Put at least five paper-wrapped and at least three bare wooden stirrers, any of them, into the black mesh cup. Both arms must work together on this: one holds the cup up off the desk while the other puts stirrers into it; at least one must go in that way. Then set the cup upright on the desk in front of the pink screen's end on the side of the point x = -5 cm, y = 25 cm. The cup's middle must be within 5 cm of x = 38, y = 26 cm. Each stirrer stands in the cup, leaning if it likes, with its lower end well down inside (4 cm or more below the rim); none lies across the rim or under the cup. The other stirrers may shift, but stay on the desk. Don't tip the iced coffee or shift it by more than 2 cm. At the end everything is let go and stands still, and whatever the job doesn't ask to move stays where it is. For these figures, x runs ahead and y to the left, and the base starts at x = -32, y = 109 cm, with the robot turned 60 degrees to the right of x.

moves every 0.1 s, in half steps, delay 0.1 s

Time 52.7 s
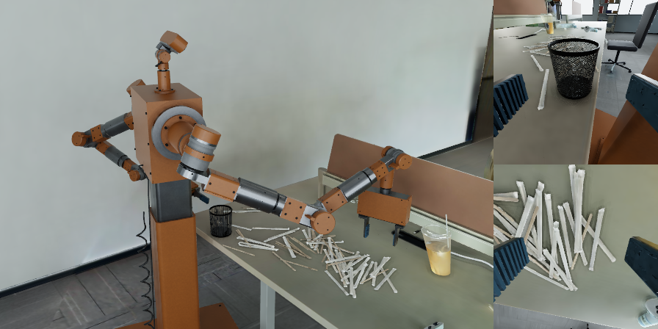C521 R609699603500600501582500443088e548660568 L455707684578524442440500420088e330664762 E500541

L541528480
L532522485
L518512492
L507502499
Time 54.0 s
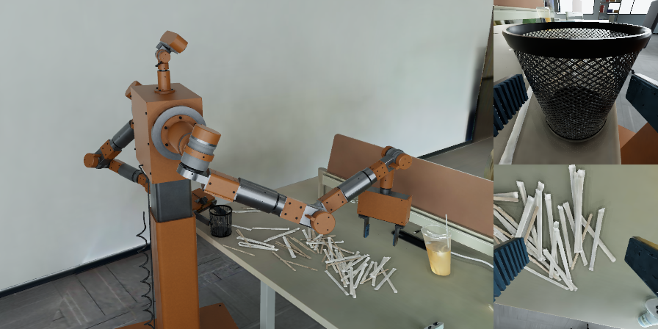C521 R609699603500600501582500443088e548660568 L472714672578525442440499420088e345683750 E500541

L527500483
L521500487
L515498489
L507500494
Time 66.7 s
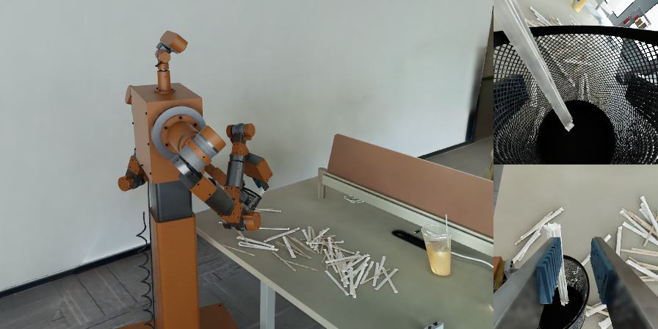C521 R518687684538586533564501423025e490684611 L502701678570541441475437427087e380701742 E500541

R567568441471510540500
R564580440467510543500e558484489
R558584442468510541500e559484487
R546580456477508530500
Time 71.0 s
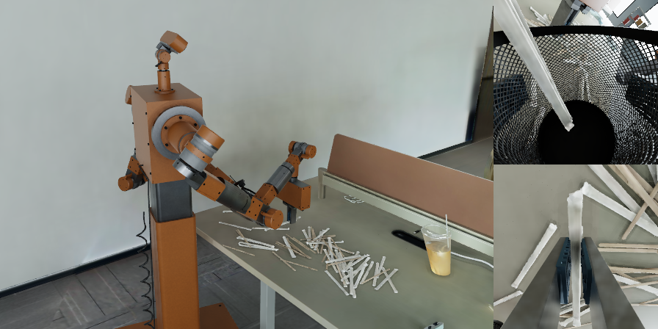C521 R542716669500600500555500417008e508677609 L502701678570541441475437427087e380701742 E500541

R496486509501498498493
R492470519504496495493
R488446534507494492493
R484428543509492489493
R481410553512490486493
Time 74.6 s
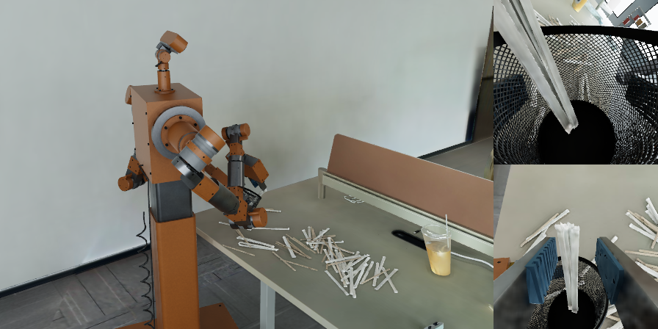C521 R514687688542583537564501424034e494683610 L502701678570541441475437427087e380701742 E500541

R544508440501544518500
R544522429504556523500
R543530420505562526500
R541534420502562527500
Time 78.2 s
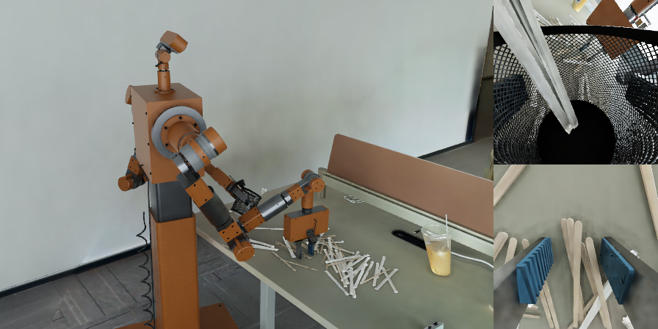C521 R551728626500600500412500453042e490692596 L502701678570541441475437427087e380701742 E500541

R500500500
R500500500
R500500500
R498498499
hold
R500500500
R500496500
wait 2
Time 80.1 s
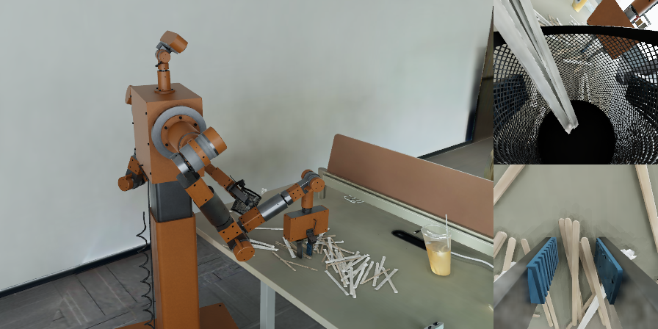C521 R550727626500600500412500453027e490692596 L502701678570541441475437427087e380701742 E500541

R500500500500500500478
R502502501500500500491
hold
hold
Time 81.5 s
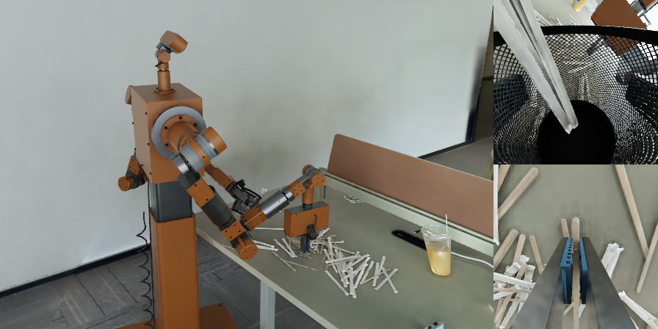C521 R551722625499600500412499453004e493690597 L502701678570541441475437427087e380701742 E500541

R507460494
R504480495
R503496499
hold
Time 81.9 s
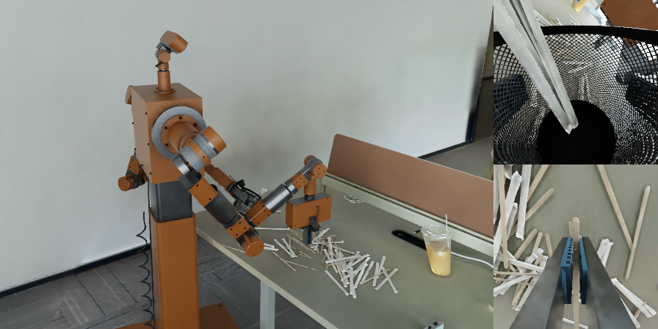C521 R552714624500600501412500453004e497689598 L502701678570541441475437427087e380701742 E500541

hold
R499494513499490497497
R496486524499482497497
R492474542500470496497
R490464556499460491497
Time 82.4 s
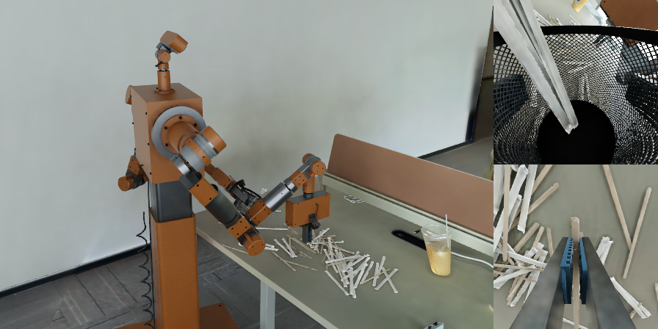C521 R552712627502600499417501444004e498688599 L502701678570541441475437427087e380701742 E500541

R489456569497452490497
R488450577496444490497
R489448580496442488497
R487450579498444488497
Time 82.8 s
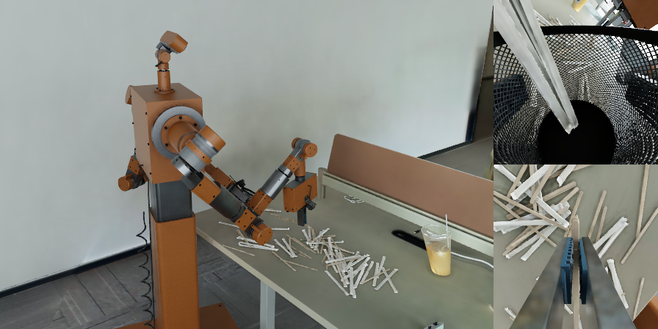C521 R549703643510600500445505417004e502683605 L502701678570541441475437427087e380701742 E500541

R486450581498444488497
R486448581498442488497
R486448581496444488497
R486448581496444488497
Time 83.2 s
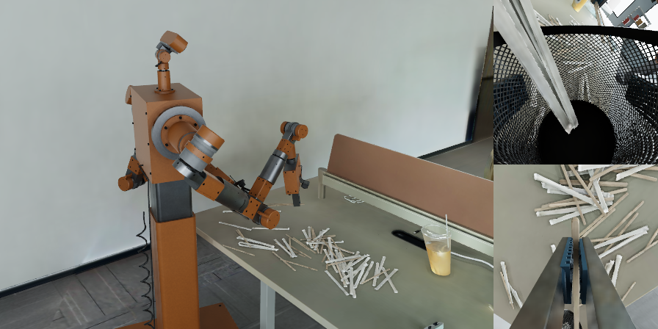C521 R546692660517598504487506401004e506675612 L502701678570541441475437427087e380701742 E500541

R483448584498444488497
R483448584499444487497
R479448589500444485497
R475448593500446483497
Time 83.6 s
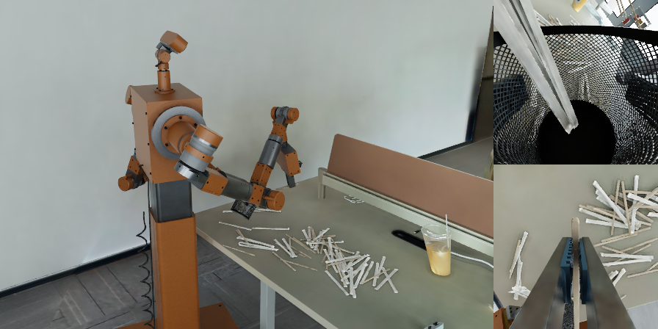C521 R542680679523597512532504405004e508666620 L502701678570541441475437427087e380701742 E500541

R463458597506454479497
R452468601512462475497
R440498562512474477497
R434524523512486481497
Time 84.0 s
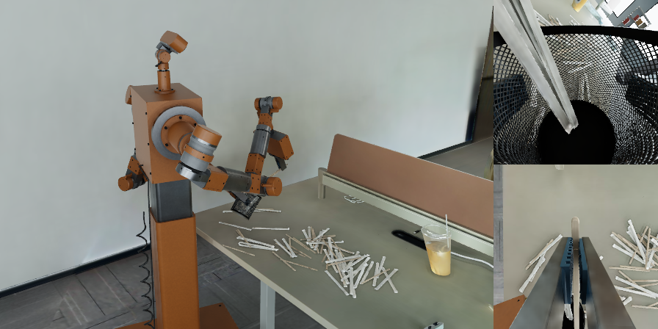C521 R533672700533590527561501421004e505662626 L502701678570541441475437427087e380701742 E500541

R444540490509494489497
R454546464505500493497
R461544463504500495497
R464540466504500495497e491544458
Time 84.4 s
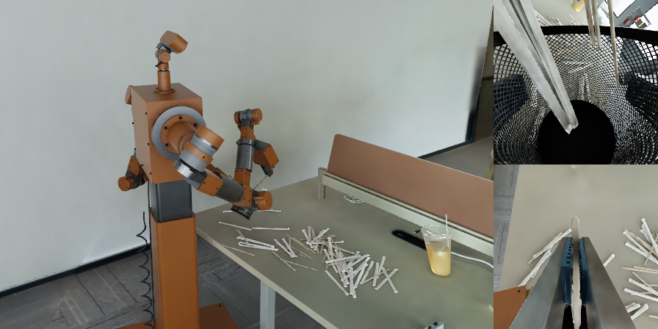C521 R520680696540585535565501424004e498674619 L502701678570541441475437427087e380701742 E500541

R469534470e498534462
R476528475502500496497
R483520482
R488516487
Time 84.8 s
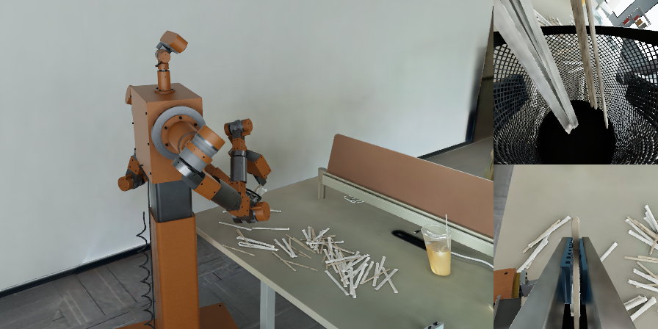C521 R515686691542583536565500424004e496680613 L502701678570541441475437427087e380701742 E500541

R494508493
hold
hold
hold
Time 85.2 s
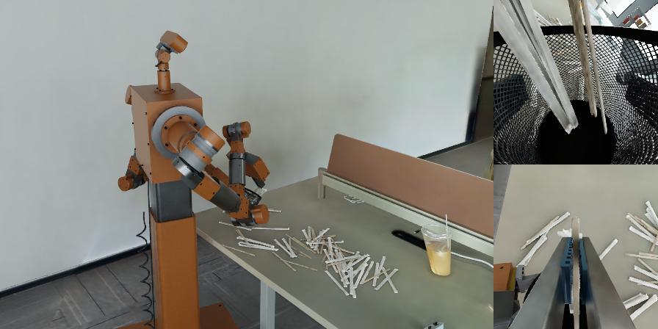C521 R514687690542583536565500424004e495682611 L502701678570541441475437427087e380701742 E500541

R500502500503500499520
R500502500503500499520
R500502500500500500512
hold
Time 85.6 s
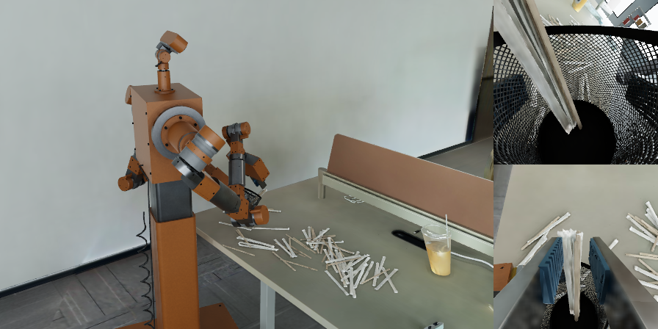C521 R514687690542583537564501424023e495682611 L502701678570541441475437427087e380701742 E500541

hold
hold
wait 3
R510490496
R522480489
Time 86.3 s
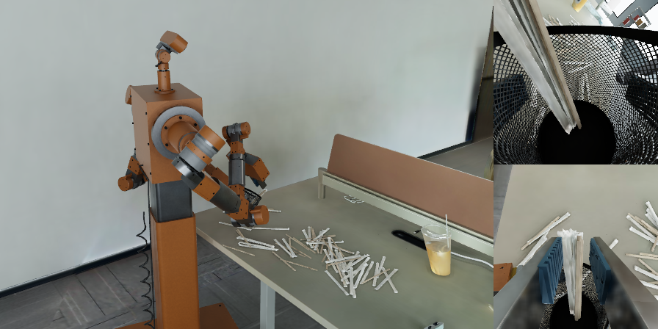C521 R514687690542583537564501424023e496682611 L502701678570541441475437427087e380701742 E500541

R534476469
R541478448
R547484426 L513500510503498499490
R551486413 L525502517506496496490
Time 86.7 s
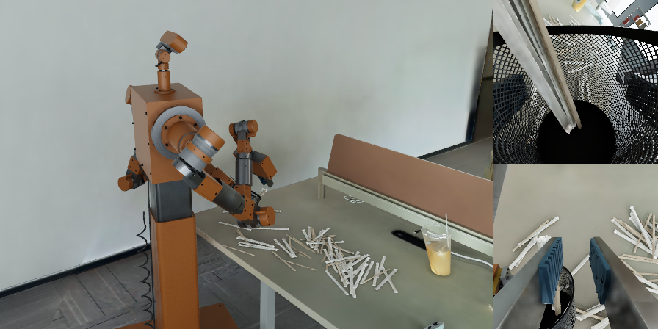C521 R522682681542583537565501424023e501682607 L503701679570541441475437426087e381701742 E500541

R551490408 L545502527510492491490
R549492408 L558502537513490490490
R549492408 L572500545517488490490e550506505
R549492408 L583502551521488487490e555506503
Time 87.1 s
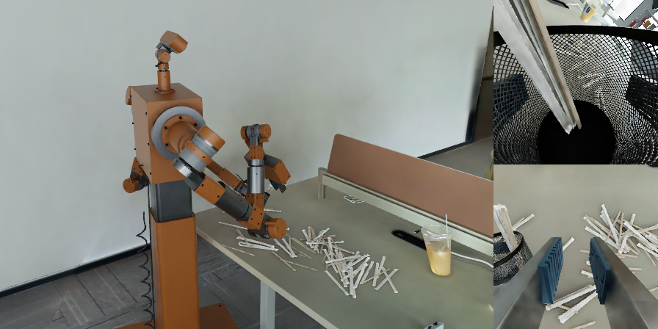C521 R532679662542583537565501424023e510685596 L513701686576541450477446419087e387702741 E500541

R542494418 L585502552521488487490
R535494430 L584500554521486487490
R528496449 L585500552519486486490
R521498463 L585502552519486486490
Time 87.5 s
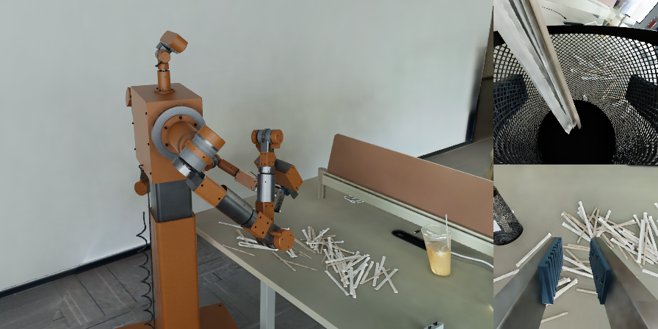C521 R541678645543583537564501424023e516686585 L532702697585540465480462410087e398703739 E500541

R509500482 L583502551521488487490
R502500494 L583502551521488487490
L584502554521486487490
L583506551521486487490
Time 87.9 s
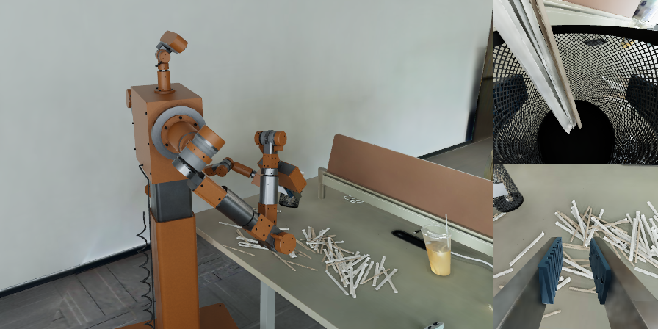C521 R543677642543583537564501423023e517686582 L553702711592534482488481403087e410703735 E500541

L583508551519488486490
L583512551518488488490
L571518544517488490490
L557522534512490492490
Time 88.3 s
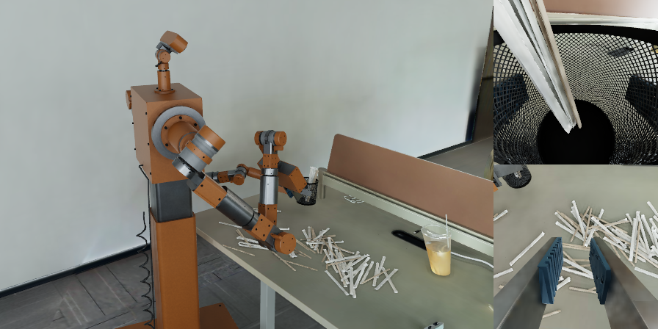C521 R543677642543583537564501423023e517686582 L570705722596526495496496400087e420702728 E500541

L534532518506494496490
L512538507
L502536501
L500528500
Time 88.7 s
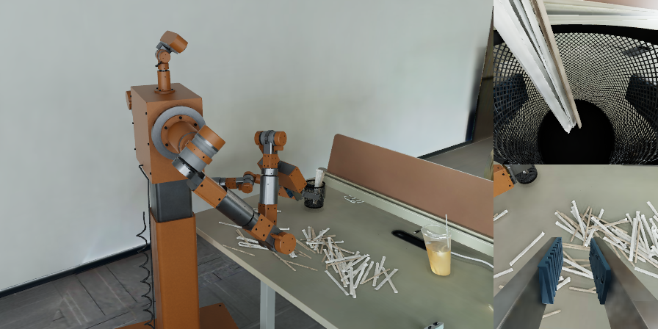C521 R543677642543583537564501423023e517686582 L575710724597524498498499400087e424702723 E500541

L500520500
L499514502
L500508500
hold
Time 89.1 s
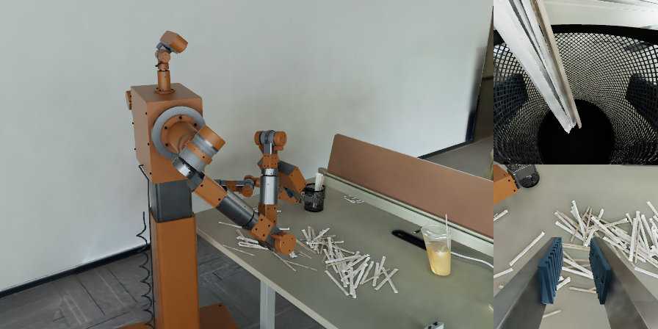C521 R543677642543583537564501423023e517686582 L575714725597524498498499400087e424702722 E500541

hold
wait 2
L500500500501500498514
hold
hold
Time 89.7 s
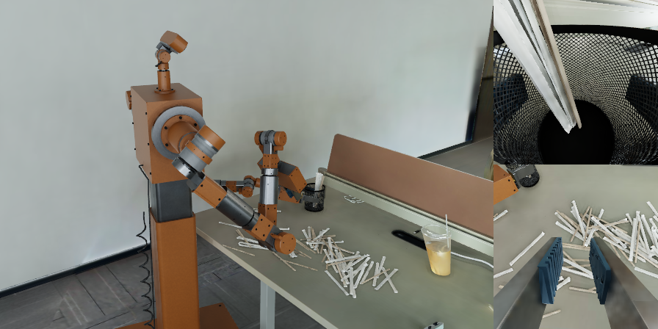C521 R543677642543583537564501423023e517686582 L575713725597523498498499400089e424702721 E500541

hold
hold
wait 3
L491498501
L485498500
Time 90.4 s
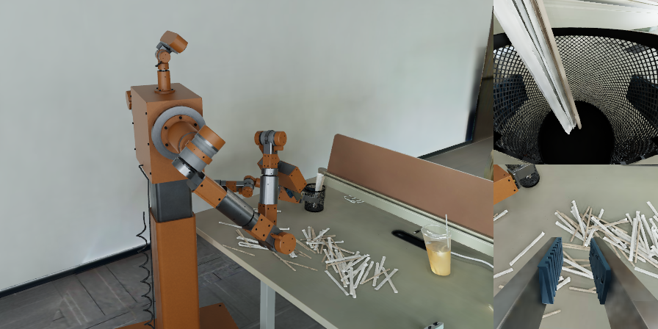C521 R543677642543583537564501423023e517686582 L575713725597523498499499400089e423702721 E500541

L470494499
L459492500
L443490503
L430486502
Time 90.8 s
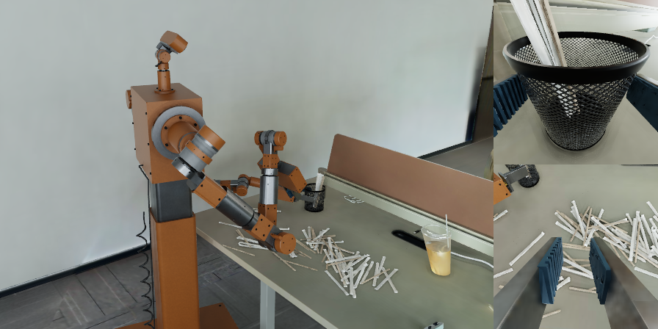C521 R543677641543583537564501423023e517686582 L567711725597523499499499400089e416703722 E500541

L426486500502500501500
L424486501
L441490502
L459494500
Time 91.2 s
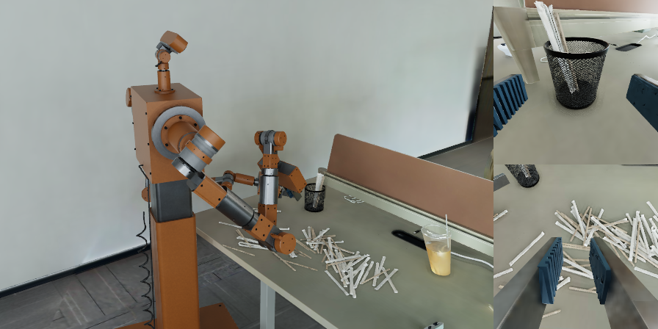C521 R543677641543583537564501423023e517686582 L552708725597523499499500400089e403705724 E500541

L478498500
L494500500
hold
hold
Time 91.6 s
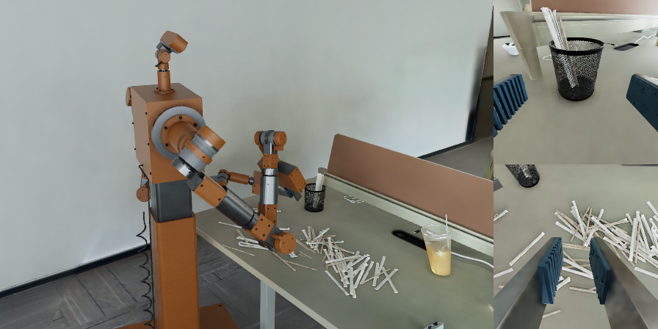C521 R543677641543583537564501423023e517686582 L548707725597523499499500400089e398705724 E500541

hold
hold
hold
hold
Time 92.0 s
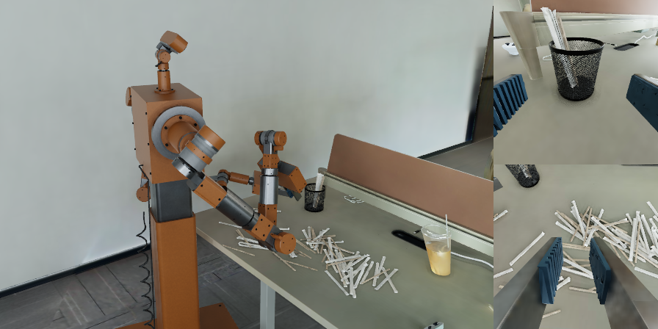C521 R543677641543583537564501423023e517686582 L548707725597523499499500400089e398705724 E500541

hold
hold
hold
hold
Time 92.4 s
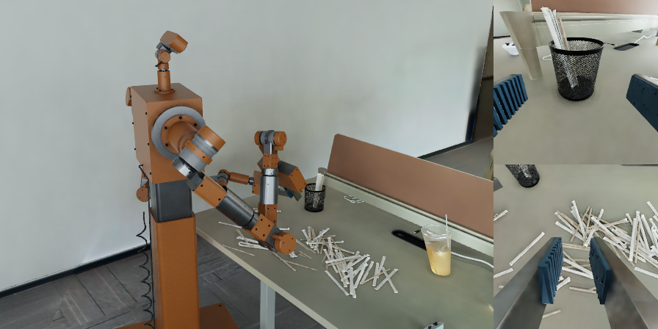C521 R543677641543583537564501423023e517686582 L548707725597523499499500400089e398705724 E500541

hold
hold
hold
hold
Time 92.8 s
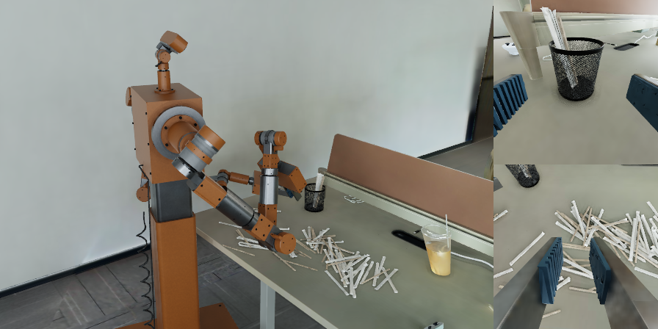C521 R543677641543583537564501423023e517686582 L548707725597523499499500400089e398705724 E500541

done
